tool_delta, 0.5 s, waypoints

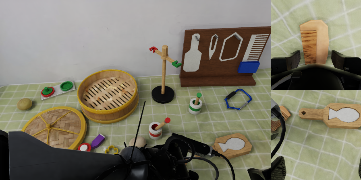R 231 368 154, -19 81 55, 95 1 32, 75. L 61 526 204, 13 95 29, -90 -1 44, 70. Camera 539, -5 70 71, 100 7 0

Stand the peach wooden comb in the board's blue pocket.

R506479518499484510500 L495512461500500498477
